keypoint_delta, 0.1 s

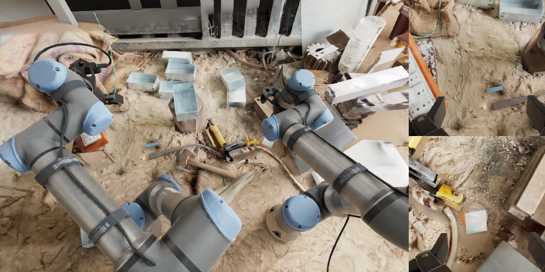R 291 798 567, -4 98 19, 59 -13 79, 88. L -370 596 503, -3 89 46, 100 0 7, 88. Camera 1004, -2 85 52, 100 3 0

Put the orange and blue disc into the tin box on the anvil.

R497554516530501469484507495
